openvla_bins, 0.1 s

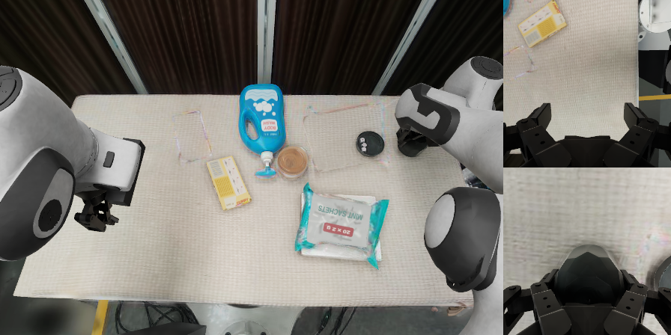R 471 -75 965, 0 38 93, -100 7 -2, 68. L -238 49 598, 0 35 94, -13 93 -35, 85. Camera 897, 0 -38 -93

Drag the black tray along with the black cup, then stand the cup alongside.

128 128 128 128 128 128 99 128 128 128 128 128 128 255
